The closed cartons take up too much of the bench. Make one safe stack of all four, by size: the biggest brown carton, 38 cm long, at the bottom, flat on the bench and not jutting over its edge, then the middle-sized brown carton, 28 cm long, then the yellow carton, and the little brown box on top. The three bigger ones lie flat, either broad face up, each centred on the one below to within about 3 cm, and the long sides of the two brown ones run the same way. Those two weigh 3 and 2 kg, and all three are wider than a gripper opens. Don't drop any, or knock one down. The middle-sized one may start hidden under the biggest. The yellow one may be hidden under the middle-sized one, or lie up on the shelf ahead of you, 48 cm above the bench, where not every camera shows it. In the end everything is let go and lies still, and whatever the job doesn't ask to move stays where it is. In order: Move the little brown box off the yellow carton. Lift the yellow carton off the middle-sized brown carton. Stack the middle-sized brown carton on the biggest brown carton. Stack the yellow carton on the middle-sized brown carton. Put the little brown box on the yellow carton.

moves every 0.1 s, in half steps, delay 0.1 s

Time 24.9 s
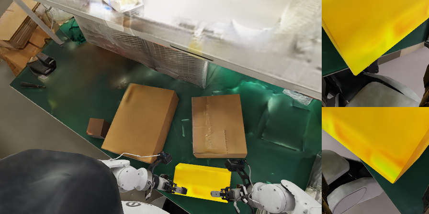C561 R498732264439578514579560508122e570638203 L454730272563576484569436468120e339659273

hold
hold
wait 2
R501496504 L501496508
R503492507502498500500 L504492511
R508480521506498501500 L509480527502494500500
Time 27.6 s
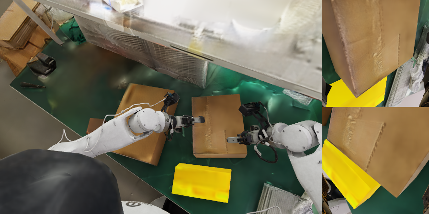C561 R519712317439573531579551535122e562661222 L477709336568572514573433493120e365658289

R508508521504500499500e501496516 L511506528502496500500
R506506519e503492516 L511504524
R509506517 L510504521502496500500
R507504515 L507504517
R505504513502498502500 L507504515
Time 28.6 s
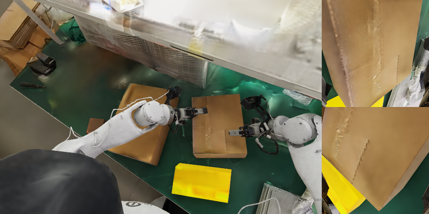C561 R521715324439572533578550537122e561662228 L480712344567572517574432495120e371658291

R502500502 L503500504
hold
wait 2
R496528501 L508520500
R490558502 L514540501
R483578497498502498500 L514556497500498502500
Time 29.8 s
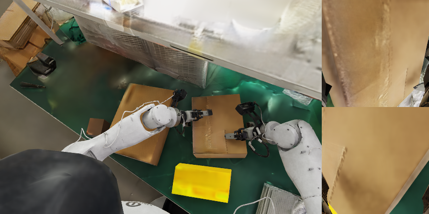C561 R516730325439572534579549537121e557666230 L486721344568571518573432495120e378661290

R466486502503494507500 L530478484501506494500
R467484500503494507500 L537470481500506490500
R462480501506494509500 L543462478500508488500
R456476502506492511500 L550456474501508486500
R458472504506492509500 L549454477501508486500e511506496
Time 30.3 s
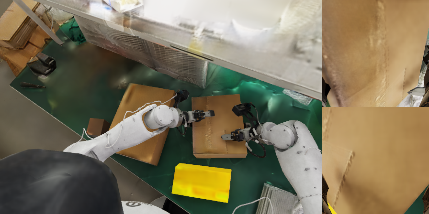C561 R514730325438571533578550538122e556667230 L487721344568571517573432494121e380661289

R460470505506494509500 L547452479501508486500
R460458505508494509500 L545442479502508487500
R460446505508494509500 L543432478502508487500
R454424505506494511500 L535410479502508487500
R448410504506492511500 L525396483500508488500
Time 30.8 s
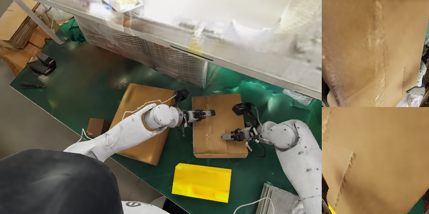C561 R513725324438571533578551537122e557666230 L487716343569571517572431494121e377660290

R426396508508494509500 L502384489502510489500
R406388507507496507500 L481378495504512489500
R391384504508496509500 L463378499504512489500
R389384504508496509500e486510523 L459380499502514489500
R383396506507496507500e480514532 L453390501502514491500
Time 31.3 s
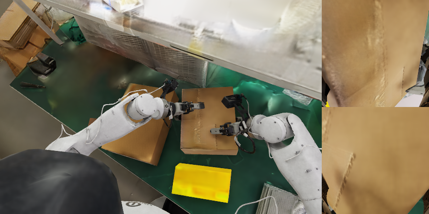C561 R500706325440572535579551533122e558664232 L475696345570570513572431491121e365653292

R379404506509498506500 L448400504503514493500e447470500
R385428503507496507500 L451424501502514491500e454482492
R390448500507496507500 L457444500502512489500
R396460499505496507500 L463458497502512491500
R396466499507496507500 L463464497503512493500
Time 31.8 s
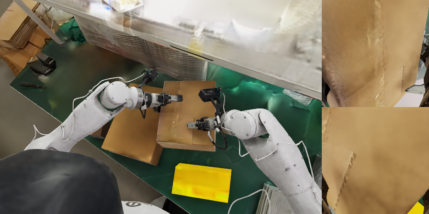C561 R480695328442572538581550529122e552668239 L456686349570571509571431487121e352647291

R395470503507496507500 L461466499502512491500
R390472500507496507500 L459472499502512491500
R420472497507494507500 L485474495500510492500
R420470497507494507500 L485474495500510492500
R409470503505498505500 L475472497500512492500
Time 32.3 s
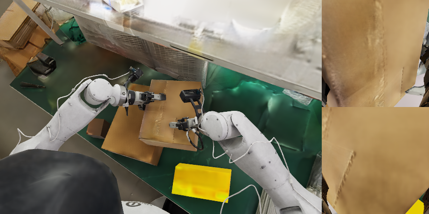C561 R466695330444572541583550526122e545671246 L443685352571570506570431482121e344644288

R390470500505498507500 L456474504500510492500
R420472497507496507500 L486472499502508491500e491502494
R422472498507496505500 L487472498502510491500e495504495
R413472504507498505500 L477476498500512492500
R392470502507496507500 L458480506500510492500
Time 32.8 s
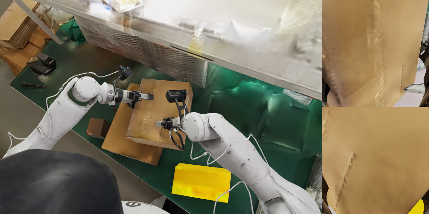C561 R452695331446572544584549523122e537673252 L430685355571570504570431480121e340642285

R420470497505494507500 L486478501500508492500
R422470498505496505500 L488476500500510492500
R415472504505500505500 L478474500502514491500
R394470501507498507500e420514527 L459476508502510491500
R422470498507496507500e440514515 L486474503500506492500
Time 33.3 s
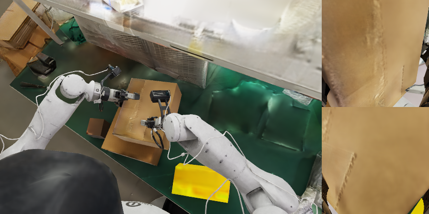C561 R435695334448572547585549519122e525675259 L414685358571571500569432476121e337640284

R424472496505496507500 L489476504500508490500
R417476503505500505500 L481478506500512490500
R409474501505498505500 L473480509500508492500
R420482499505498505500e432510505 L485488509502506491500
R429490501507498505500e434516496 L493496507502508489500
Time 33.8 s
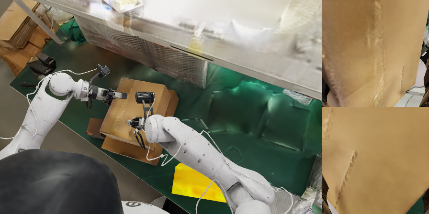C561 R422696335450572549586549516122e513677261 L402686361571571498568432474121e336639284

R444502494503494507500 L508510500500506490500
R462508493503494507500 L526516497500504490500
R475502497505496505500 L539512493500506492500
R473492495505494507500 L537504493500506492500e508496509
R477486496505494505500e477512488 L528500495501504494500e503490507
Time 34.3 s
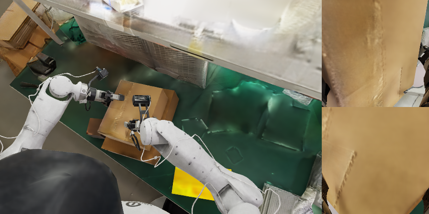C561 R418703335450572549586549515122e506680259 L399693362571571498568431474121e337640284

R483486497503496504500e477510488 L517496495499504496500
R489492498501500504500 L509496496500502498500
R498498500500500502500 L502498500500500500500
R509502502500502500500 L489502504500498502500
R517506503500504498500 L477504508500498502500
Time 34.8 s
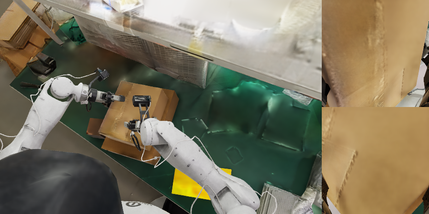C561 R418703335450571549585550515122e505682257 L398694362570571498569432474121e337639284

R515506503 L479504506
R526480495e502508489 L473482507
R536452487e513506492 L465458511
R525462491 L474464513
R510486500 L491484508e496484503
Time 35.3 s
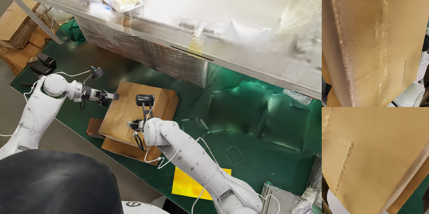C561 R424698334451572550586549514122e506682256 L391689365570572499569433474120e336637285

Le498490502
L496502499
hold
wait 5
R506500497498498500500 L483480505
R509502494 L467458510
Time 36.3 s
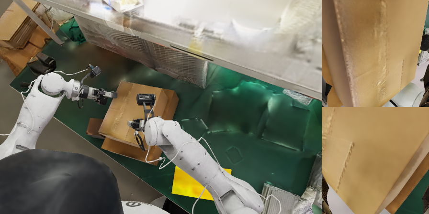C561 R424698334451572549586549514122e508683255 L390689364569572498569432474120e334635284

R518504488 L485454485
R525506481498496500500 L512462455502496500500
R519506484 L518480456
R522506486e510512478 L524492453500500500500
R527506479498496502500e515514473 L532494445
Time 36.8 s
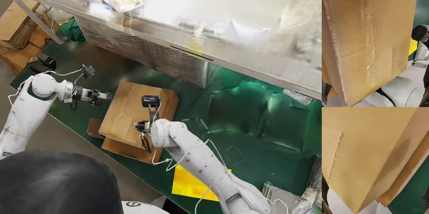C561 R430699330450573548586549515122e512684252 L391681358569572501570433476120e328632278

R534510477 L538494432498500498500
R524506485 L526496452e476484472
R527508479498496500500 L526496452500500500500e476484472
R537510471496494501500 L531496445
R549514468496496501500 L538494432500498500500
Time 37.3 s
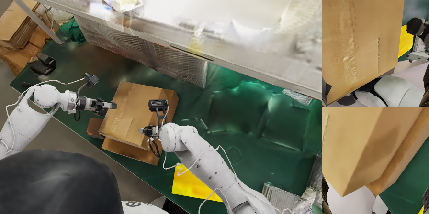C561 R436701326448573545585550516122e517686247 L397680346570572501570432477120e321629270

R533508480 L526494452
R532508478498496500500 L526494452
R539510470496494501500 L532494445
R551514466496496501500e555490469 L539494434500500500500
R534510477e545488481 L526496454
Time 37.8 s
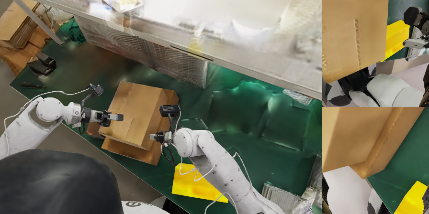C561 R448704318446574541584552518121e526686239 L406679330570572503571433478120e317626263

R537510479500496498500 L526496454500498500500
R541510470498494500500 L533496447
R553514466496496501500 L542496433
R534510477 L528496456
R534510477496496499500e539482479 L531500460498500500500
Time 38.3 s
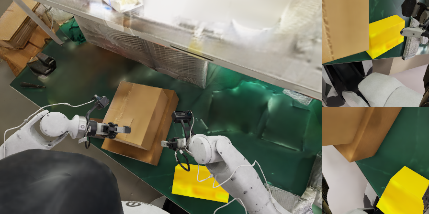C561 R458706312445575538584551519121e537683231 L414678318570572503571433479120e315625259

R541510470496494501500e547476471 L541504456500496500500
R555514467498496498500 L552504441
R533510480 L533504459
R532510478498498500500 L538506464498500498500
R539510470498496502500 L550510462
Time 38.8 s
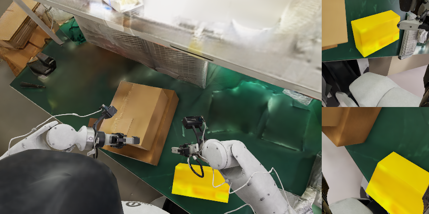C561 R467709306444576534583552521121e545680225 L422679310569572505571433480120e315626259

R553516466496496501500 L561514448498500500500
R532510478e532474476 L540508466
R530510476498498500500e530472476 L543510468e516536519
R535514467498494500500 L553516470500498500500e526546528
R543518459496496499500 L567516457
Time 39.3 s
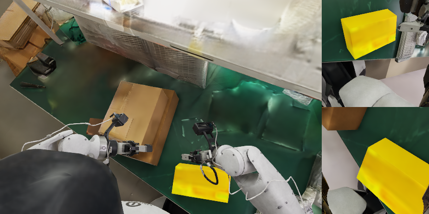C561 R476711299442576531582553523121e552674217 L433682302569572507572433482120e318632264

R530512474 L545510469
R527514469496496501500 L543518470498500498500
R533518457496494503500 L550528472
R538522454 L554532461
R535524447496496501500 L545542469498500500500
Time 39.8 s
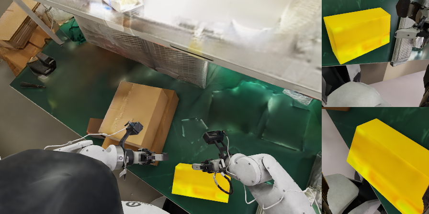C561 R486715289441576526581554525121e558666206 L447687294569572507572432483120e327643271

R531526439494494501500 L540556474
R529526446494496499500 L532554478498498500500
R525524449496496499500 L521560484
R523524447496496501500 L515570491e515518503
R522526445494496501500 L513576492e515518503
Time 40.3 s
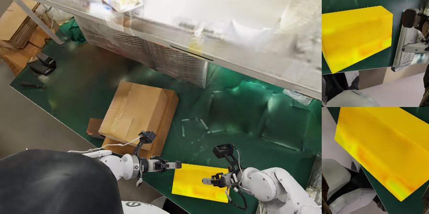C561 R492721278440577522580554527121e562656198 L454699290569571509572432484120e333652273

R521524449494496501500 L507574495498498500500
R517520458 L505568495
R514516465496498501500e493492473 L503560495
R511512473e492498479 L504542497
R509508482 L502534498
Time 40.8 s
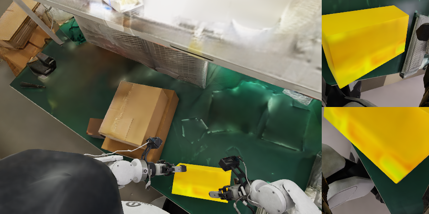C561 R497725267439577517578555528121e563650191 L456715290569571509572432485120e336656273

R507508484 L502530500
R506508487498500502500 L502526498
R504506489 L502520500
R505504493 L502518500
R502504491500498500500 L502516500
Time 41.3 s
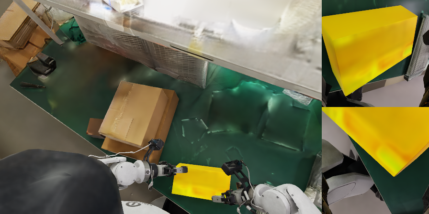C561 R498727263439577516578556528121e562649188 L456721290569571509572432485120e337658272

R502504491 L502514498
R502504491 L504514497
R503504493 L504514499
R501502496 L502510500
L500504500
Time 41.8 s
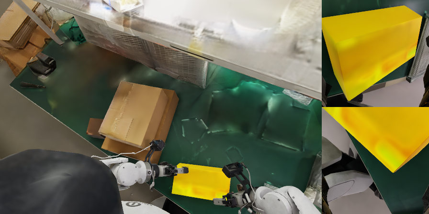C561 R499728262439578515578556529121e562649187 L456724289569572509572432485120e338660272

hold
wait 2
R492530501 L508522499
R484558503 L516544497
R486550499 L513540494498498502500
R480532504 L515528493
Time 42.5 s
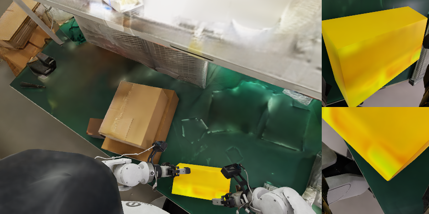C561 R497736262439578515578556528121e561652189 L458730289569572509572432485120e341662272

R475528507 L523522494
R470516504499500504500 L525512491500502498500
R472500503 L525498491
R480490502501500504500 L519488492499502496500
R482484499 L517482493499502494500
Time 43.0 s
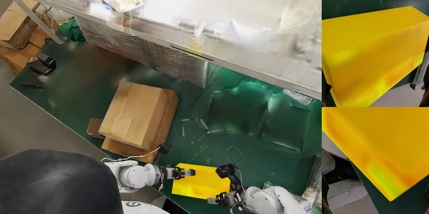C561 R493739262438577515578557528122e559657190 L462732288569572509572432485121e344665272

R484472499 L515468493499502494500
R486460501503498506500 L515456493
R480436512503498506500 L508430511
R471418522 L499410525501502494500e479478506
R462402538 L490394545503504495500e473466509
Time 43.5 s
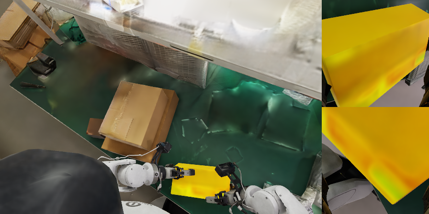C561 R492731264438577516578557527122e561655190 L462725288569572507572432486121e343663273

R458396548503498504500e502522534 L486390554503504495500
R470430536e496522523 L495424538503502495500
R481466516505498505500 L503464516
R485490497 L509486494
R487490496 L511488494
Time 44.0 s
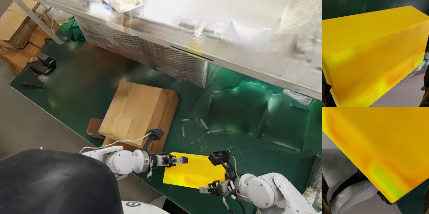C561 R488717271438577517578557527122e561657196 L458711297569572508572432484121e338656275

R487490496 L511488494
R487490496 L511488494
R487492496 L511488494
R487492496 L511488494
R487490496 L511488494
R487490496 L511488494
R487492496 L511488494
R487492496 L511488494
R487490496 L511488494
R475454517 L497450517
R463416540500500502500 L485412539499506496500
R456392557 L479388563505504495500
R456392557505500503500 L479388563506504497500
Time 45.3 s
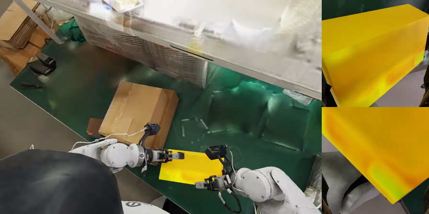C561 R484706277439578516579557525122e562659204 L454699303570572505571432484121e335650277

R458392557505500503500 L478390557
R458392557507498503500e499506604 L476390559504504497500
R456398561507498503500e497494615 L473396564
R456406561 L474400566503504495500
R454436561504500501500 L474432568503504495500
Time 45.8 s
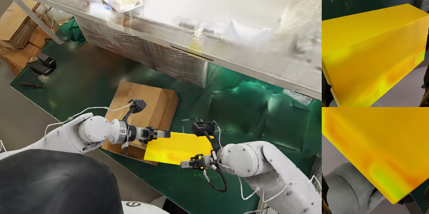C561 R475683291439577518579557523122e560662227 L446676317570572503571432481121e332638280

R453462564 L472460568
R453478554502500502500e481482575 L473478560502504498500
R446484549e483476570 L468484555
R441490546500500502500 L463488552500504498500
R435494547 L457492551500504498500
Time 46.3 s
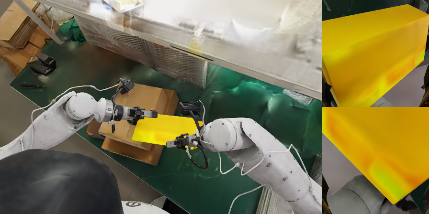C561 R465678306440577521580556521122e553661246 L437672333570571502570432479121e330633281

R430494541502500502500 L454490545500504498500
R427492536e463484562 L450490540500504498500
R425492532502500502500e464478560 L448490538502506498500
R451492519 L472492524e500506498
R448492518 L470492524e502508502
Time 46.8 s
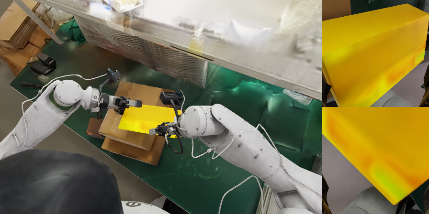C561 R451678315440577523580556520122e545660259 L424672343570572501570432477121e329631280

R440492529 L463490529
R425492534502500502500 L450490540499504496500
R447492520 L472488526
R449492520 L475488527
R440492529500502502500e456486535 L467488531502506498500
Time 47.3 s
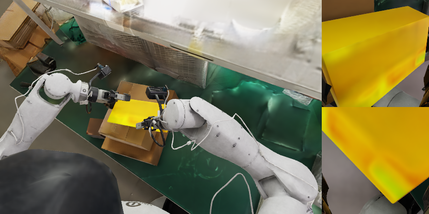C561 R439678323441577523581556518122e534659268 L412672351570571499569432476121e329631280

R425490532 L454488539
R448492518 L476490525
R449496520 L477494527499504496500
R438498530502500502500 L467498531499508496500
R443496523 L471496530
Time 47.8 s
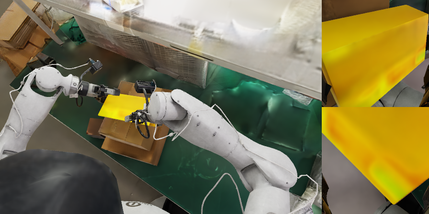C561 R426679331441577525581557516122e524657274 L399673359570572497569432474121e331630282

R463506509 L491508518
R477520506 L503520507
R482522499 L508520500e505496505
R485514497 L514514497e501492504
R491506496502500502500 L510504498
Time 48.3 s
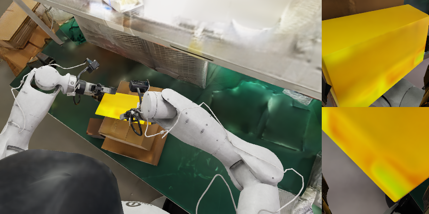C561 R422683333441577525581557516122e519658276 L396678362570572497569432474121e333630284

R495504495500500500500 L504502499500500498500
R503506495 L495502505500498500500
R511508496498500498500 L485504507500498502500
R528484489 L470480512
R539458482 L462454515
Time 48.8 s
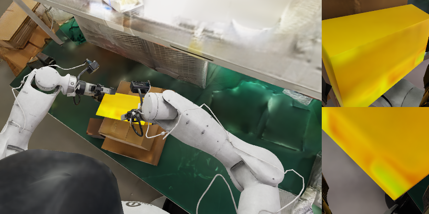C561 R423684332442577525581556515122e519658275 L394678363569572497569432475120e333629284

R527462491e520494496 L476460515e501474504
R510484498e506504497 L495480507e498484502
hold
hold
hold
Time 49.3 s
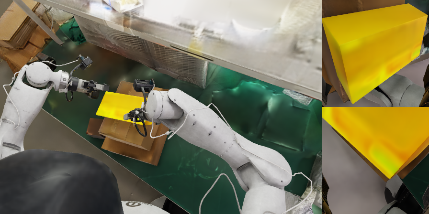C561 R427679331442577525581556515122e523657275 L390673364569572498569433475120e333626284

hold
R502500498 L494500499
R505498495 L487504496503498504500
R512498490 L472512491506496509500
R520500488 L459518485506496513500
R525500483 L445524480507494515500
R527498481 L437526477510492519500
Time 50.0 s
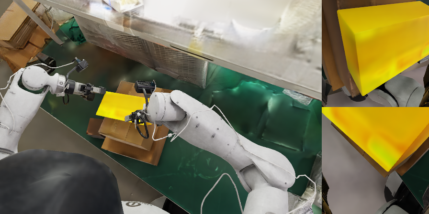C561 R430678328442577525581556515122e526658273 L382675362563577504575440474120e328625279

R522498486 L452522481506494513500
R523498483 L454522480506494513500
R527498479 L445526478507492517500
R530498478 L434528476508492519500
R534498475 L436528475510492519500
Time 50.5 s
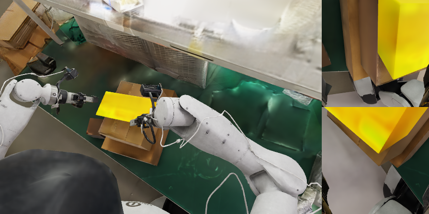C561 R436677323442577525581556515122e532659269 L367681358550585515585454475120e320623268

R538496473 L434530476510492521500
R539496470 L436530473508492521500
R543496468 L441536476510492519500
R546496465 L443542478510492519500
R539496470e545490469 L451540479505492515500
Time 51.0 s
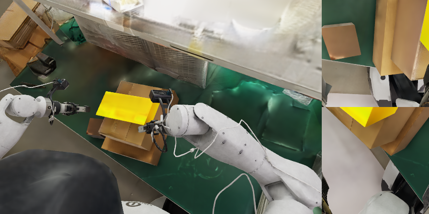C561 R445676315442577525581556515122e541659263 L351689353533590527594472478120e314621258

R541496470e547486467 L462548483507494515500
R547498467 L465562488509494517500
R538498475 L475556486505494513500
R530498478 L486558490502496510500
R530496476 L490568500504496511500
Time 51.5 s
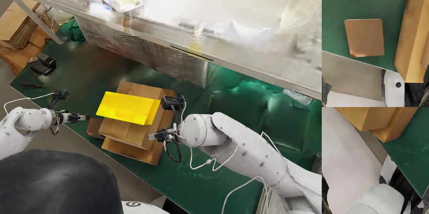C561 R453675308442577525581556515122e550657256 L344699351521592534597484481120e313621254

R530496476 L493574497502496510500
R527498481 L500568498501496508500
R523500483e526484475 L498560502503496507500
R520500486e525482479 L502554500501498508500
R515500491 L500540498
